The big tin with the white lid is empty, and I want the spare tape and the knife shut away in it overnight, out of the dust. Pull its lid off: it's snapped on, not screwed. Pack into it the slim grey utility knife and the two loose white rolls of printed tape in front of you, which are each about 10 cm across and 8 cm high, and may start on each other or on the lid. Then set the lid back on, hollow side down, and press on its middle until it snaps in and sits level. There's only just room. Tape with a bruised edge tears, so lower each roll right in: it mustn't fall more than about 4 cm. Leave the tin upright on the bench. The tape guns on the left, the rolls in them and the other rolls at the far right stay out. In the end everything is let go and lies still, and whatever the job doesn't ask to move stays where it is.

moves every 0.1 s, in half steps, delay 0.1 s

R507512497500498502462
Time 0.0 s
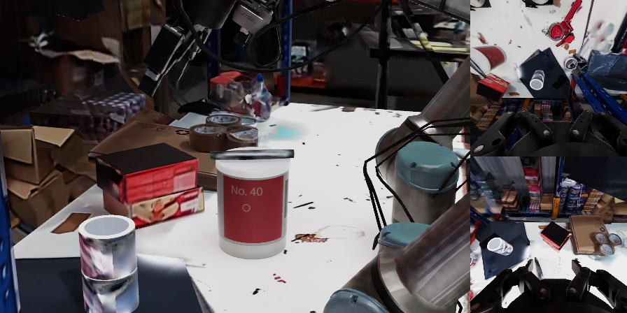C519 R503564604454588514528499596087 L472560489452586516470501405087

R512522492501494504462
R530556481500486512462
R544584469501476518490
R566624456502466527477
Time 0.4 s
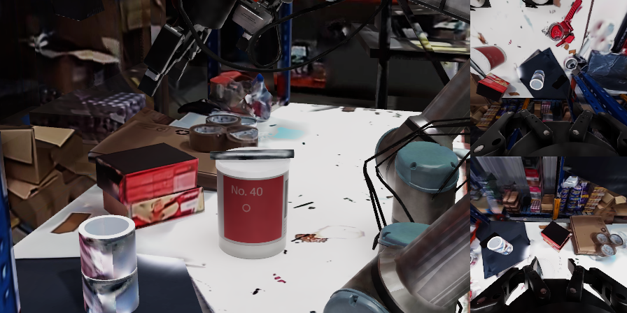C519 R506568603451586513525500597058 L472560489452586516470501405087

R582654445503458533492
R591672440504452537500
R596684437503450539500
R574676446503458533500
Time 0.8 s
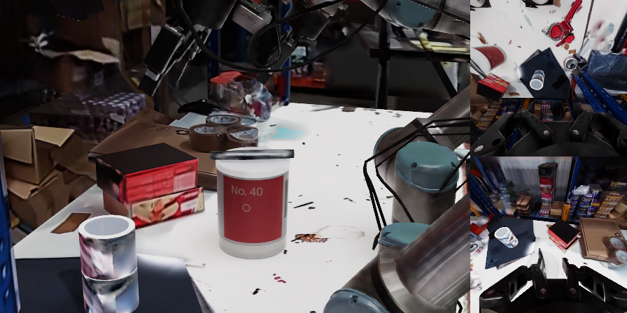C519 R516586596438579504507501600050 L472560489452586516470501405087

R550668454502466527500
R524636468501478518500
R506608479500486512500
R500570488501492506500
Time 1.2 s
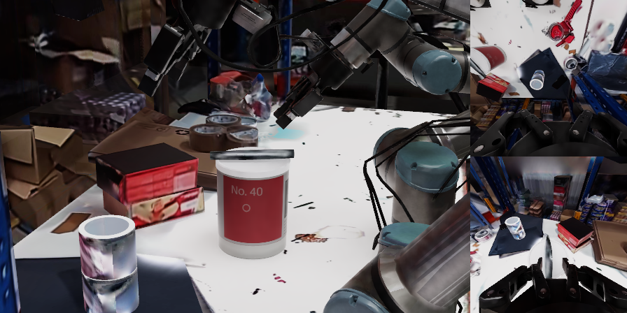C519 R521603592431572496495500600050 L472560489452586516470501405087

R497542493
R498522498
R498510498
R500504498
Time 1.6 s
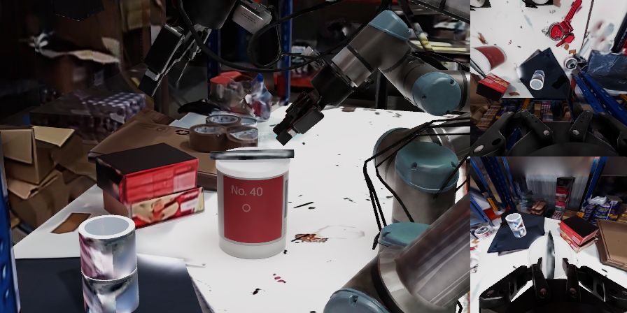C519 R521610591430571495492500600050 L472560489452586516470501405087

hold
hold
hold
hold
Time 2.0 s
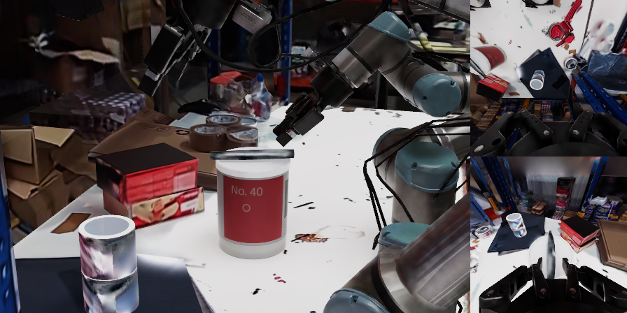C519 R521610590430571494492500600050 L472560489452586516470501405087

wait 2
R500508500
R500516500
R500528500
R500534500
R500538500
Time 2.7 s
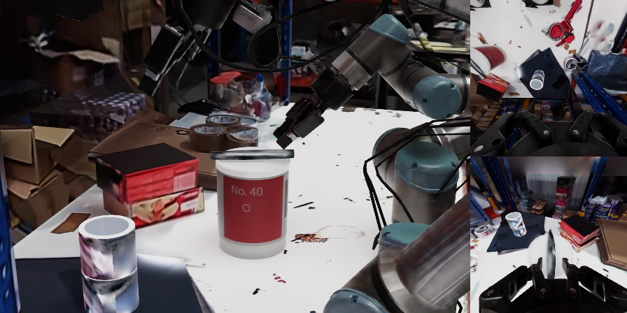C519 R521612591430571495492500600050 L472560489452586516470501405087

R500538498
R500528498
R500518500
R500510500500498502460
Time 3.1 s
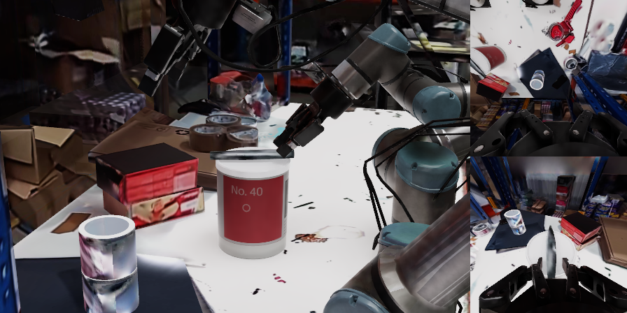C519 R522617590430571495492500600050 L472560489452586516470501405087

R500504500500498502460
R500502500500498500460
hold
R500500500500500500465
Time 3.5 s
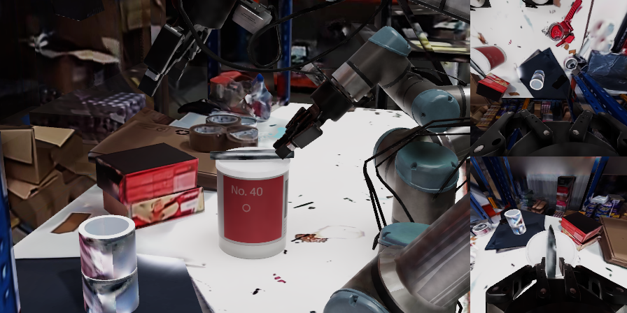C519 R522617590429571494492500600025 L472560489452586516470501405087

R500500500500500500475
R500500500500500500475
R500500500500500500475
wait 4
R500488500
R500474500
R500440500 L504506513500498498460
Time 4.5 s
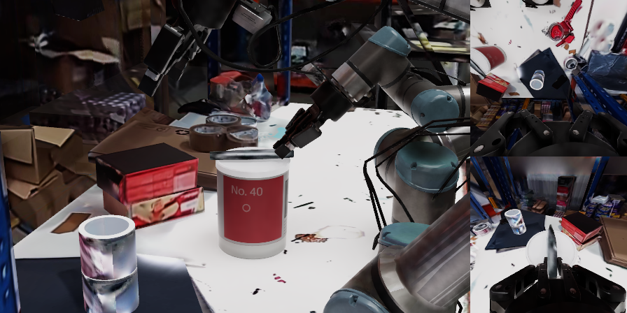C519 R522617590430571494491500600025 L472560489452586516470501405087

R500408500 L508512526499498496460
R503392507495506495490 L518532562498494489460
R506384511489512492490 L529550592497490483490
R514398525475530478490 L540572635496486477460
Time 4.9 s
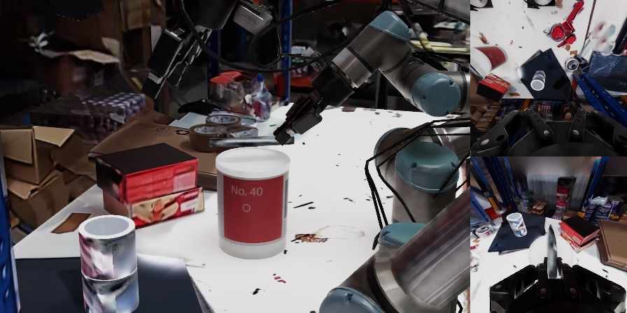C519 R522606591430572494492501600025 L473562494454588515471502404059

R522414538463544467490 L551588667495482473465
R528428551453556455490 L557600690495480469477
R531438558446564450490 L563608703494478466477
R534444565440570445490 L566610710494476464490
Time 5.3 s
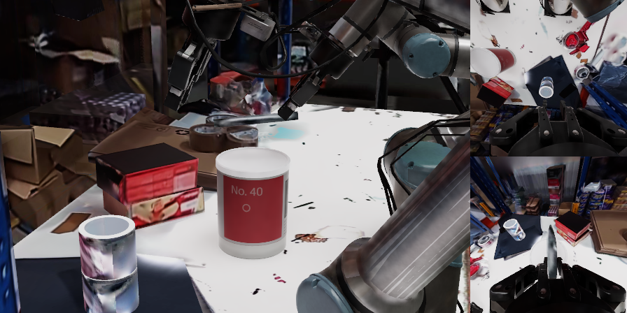C519 R524597595439579495508513599025 L478571511463592512478503403029

R535448567439572443490 L567612714494476464500
R537456569437574443490 L569612717494476464500
R539462571437574443490 L569612717494476464500
R540470574435576442490 L569612717494476464500
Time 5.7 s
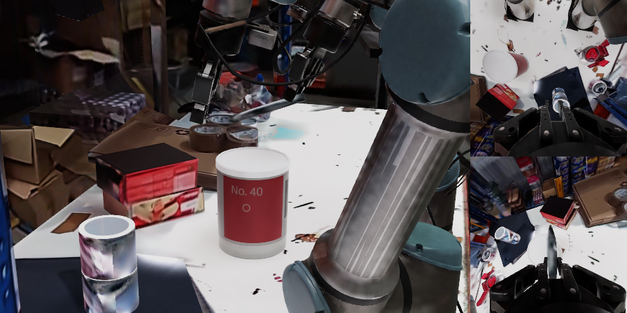C519 R529591604459590488546532583025 L486586540478597505489503401024

R542478576435576442490 L569612717494476464500
R541484578435576442490 L563604701494478466500
R543490578437574443490 L559596689495480469500
R543492580437574441490 L548576650496484475500
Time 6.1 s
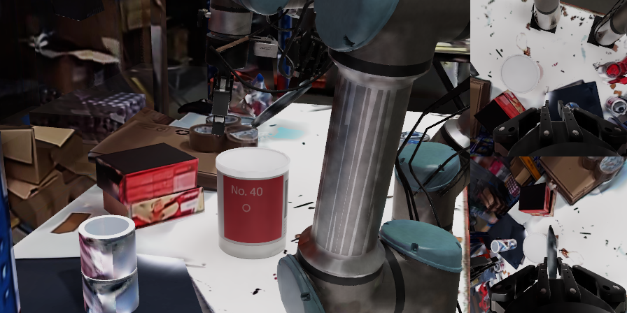C519 R534589613476593473576536554025 L494599565492600501499501400024

R543494580437574441490 L537558616497488481500
R543494580437574441490 L524538575498492487500
R541494580437574441490 L515522545499496494500
R538494573442568448490 L508512526
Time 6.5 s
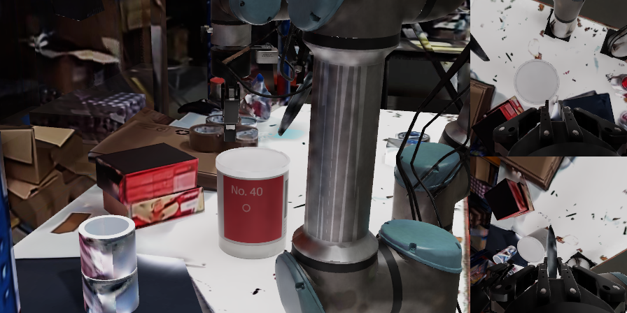C519 R539588622488588454595523519025 L498606578499600500504500400024

R535496569448562451490 L504504513
R527496553458548462490 L503502509
R521498542469538470490 L501500504
R512498526479524482490
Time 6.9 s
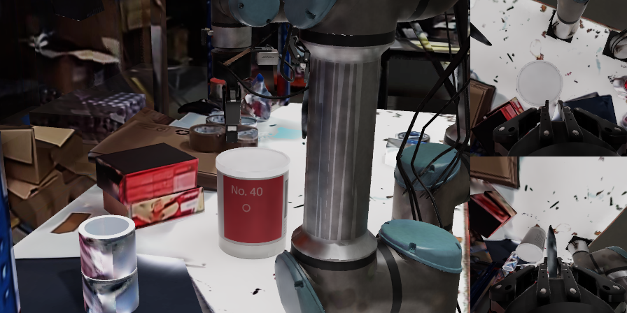C519 R543588629491580441600507494025 L498606579500600500505500400024

R507498517488514490490
R503498509495508495490
R501498506
hold
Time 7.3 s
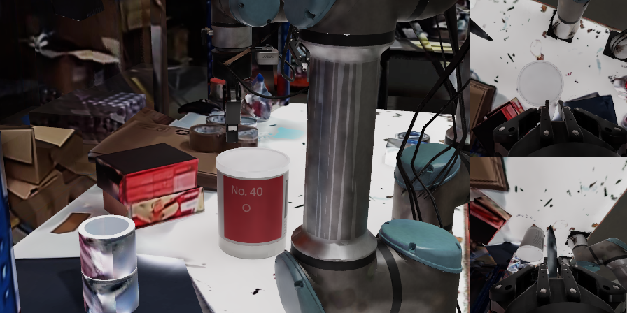C519 R544588631491576436599500487025 L498606579500600500505500400024

hold
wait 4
L509508493506500499500
L521518485512500500500
L546544469526500500500
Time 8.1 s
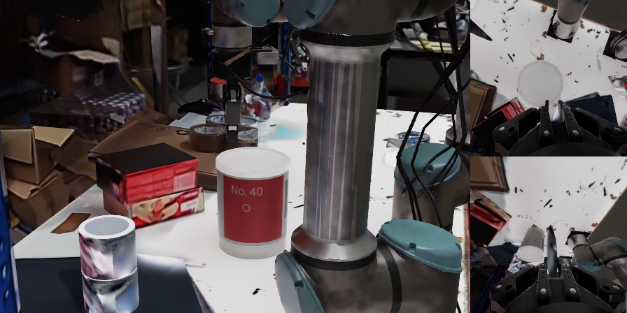C519 R544588632491576436599500486025 L499606579500600501505501400024

L569564455540500501500
L571566455542500501500
L566562456540500501500
L546544469528500501500
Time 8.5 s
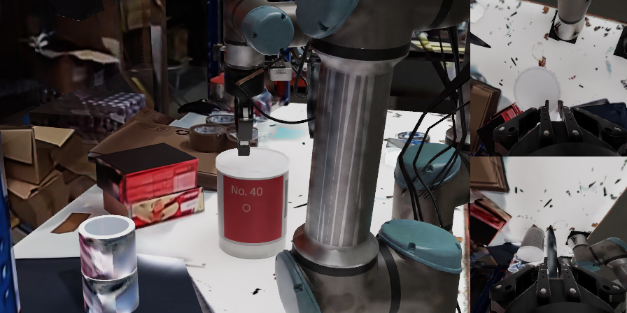C519 R544588632490576436599500486025 L506613574499599516505517401024

L530528479518500501500
L516516489508500499500
L509508493
L505506497
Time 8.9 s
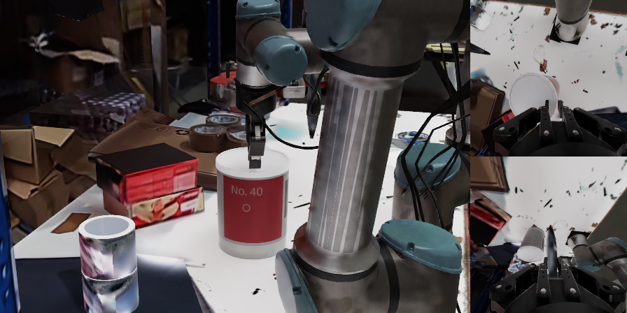C519 R544588632490576436599500486025 L509616572499597523504523403024

L502504498
hold
hold
hold
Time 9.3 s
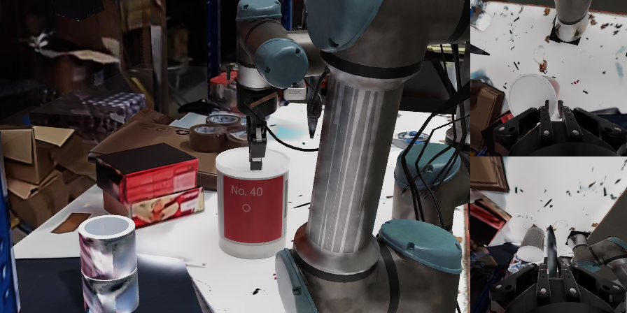C519 R544588632490576436599500486025 L510617572499597524505524403024

hold
L500504502
L500506502
L500512502
L500518500
L500520500
L500520500
L500516500
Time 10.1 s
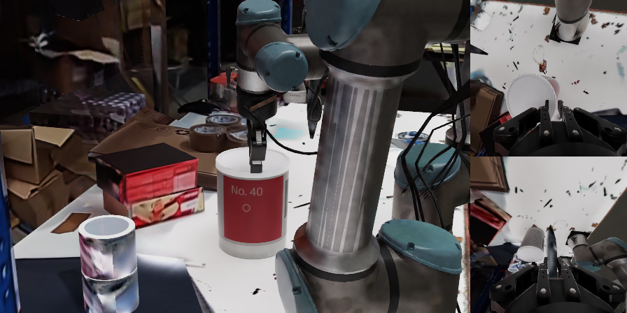C519 R544588632490576436599500486025 L510619572499597524505524403024

L500510500
L500506500
hold
L500502500500500500476
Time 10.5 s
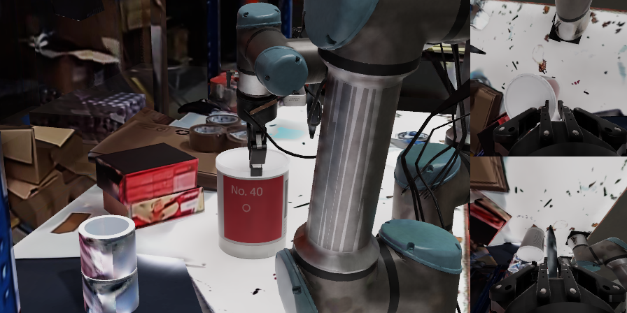C519 R544588632490576436599500486025 L510620572499597524505524403024

L500502500500500500476
L500500500500500500476
hold
L500500500500500500491
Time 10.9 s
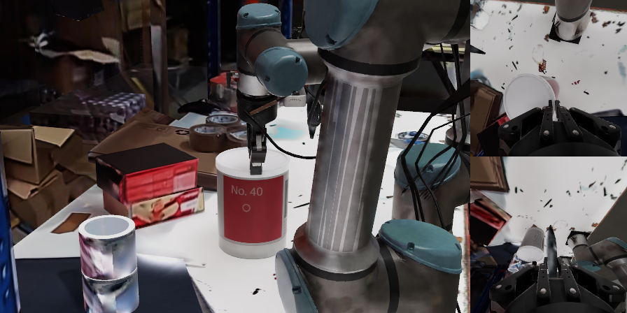C519 R544588632490576436599500486025 L510620572499597524505524403009

L500500502502500500492
L500500502502500500492
L500500502502500500492
hold
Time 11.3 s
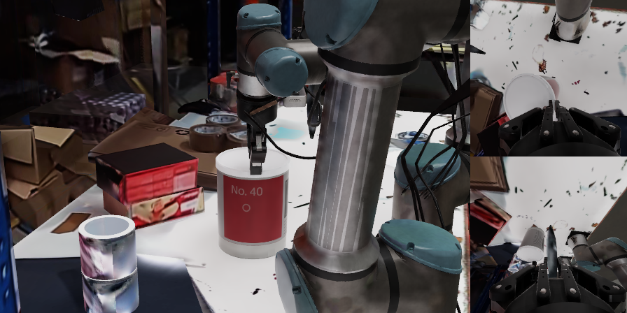C519 R544588632490576436599500486025 L510620572499597524505524403009

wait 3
L500492498
L500484498
L500474498
L500464500
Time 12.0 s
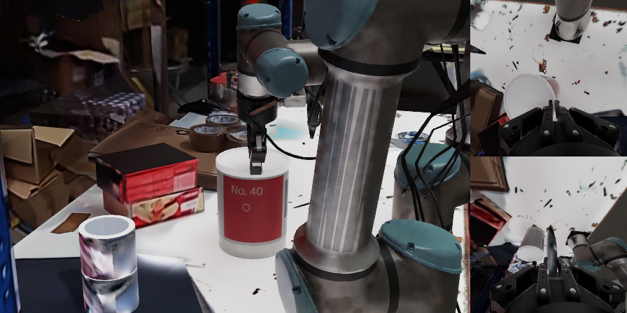C519 R544588632491576436599500486025 L510620572499597524505524403009

L500442502
L500424502
L500424500
L500428500
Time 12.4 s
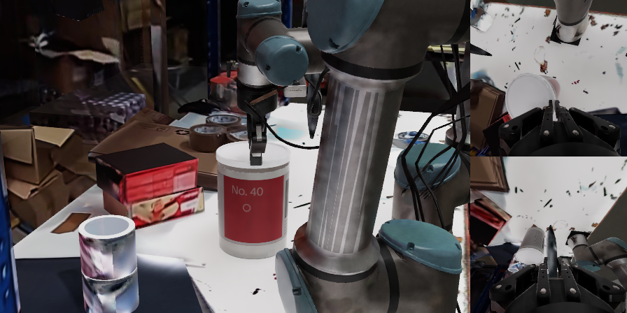C519 R544588632491576436599500486025 L510614572499597524505524403009

L500448500
L500464500
L500480500
L500488500
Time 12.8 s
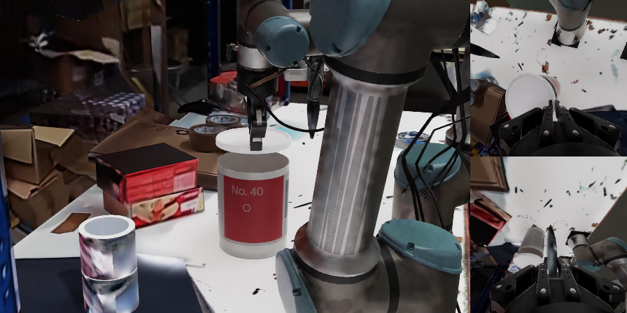C519 R544588632491576436599500486025 L510608572499597524505524403009

L500492500
L500494500
hold
hold
